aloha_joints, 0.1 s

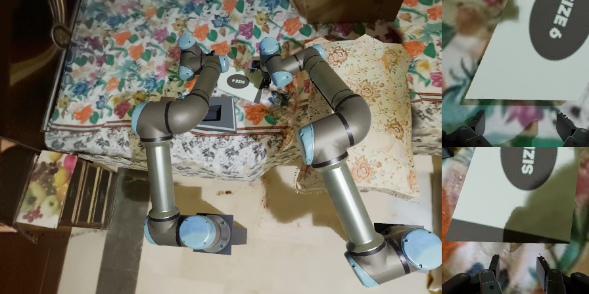R joints 114 -23 44 -115 -84 123, 730 148 46, 2 12 -99, 99 -14 0, 48. L joints 90 -30 61 -123 -97 -96, 806 447 26, 1 -12 -99, -99 -11 0, 88. Camera -6 -6 1372, 28 26 -92, 7 -97 -25
[1.565, -0.519, 1.069, -2.146, -1.688, -1.682, 1.00, 1.990, -0.400, 0.775, -2.010, -1.471, 2.141, 0.55]

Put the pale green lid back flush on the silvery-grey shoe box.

[1.561, -0.502, 1.061, -2.156, -1.688, -1.686, 1.00, 1.996, -0.380, 0.771, -2.027, -1.472, 2.152, 0.55]
